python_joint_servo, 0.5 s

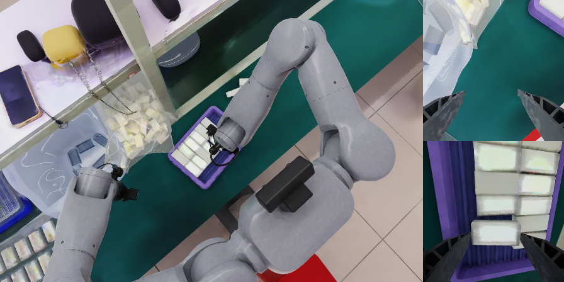R joints 11 -74 -54 -117 78 40 -15, 290 -58 55, 20 4 -98, 97 16 21, 68. L joints -33 -29 64 -103 -66 49 -26, 348 333 132, 0 0 -100, -77 -63 0, 81. Camera 120 124 1089, 18 -15 -97, -64 -77 0
right.servo_j([0.198, -1.285, -0.945, -2.046, 1.368, 0.693, -0.255])
right.gripper.move(0.068)
left.servo_j([-0.570, -0.500, 1.122, -1.805, -1.155, 0.847, -0.456])
left.gripper.move(0.081)

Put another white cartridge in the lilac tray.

right.servo_j([0.150, -1.338, -0.961, -1.994, 1.382, 0.670, -0.281])
right.gripper.move(0.057)
left.gripper.move(0.082)
